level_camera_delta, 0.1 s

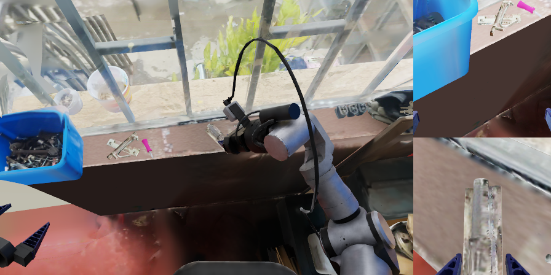R 42 831 347, -54 77 34, 72 21 66, 37. L -413 670 95, 31 59 74, 92 1 -39, 103. Camera 850, -1 92 39, 100 2 0

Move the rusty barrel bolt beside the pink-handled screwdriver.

R498500500500500500501
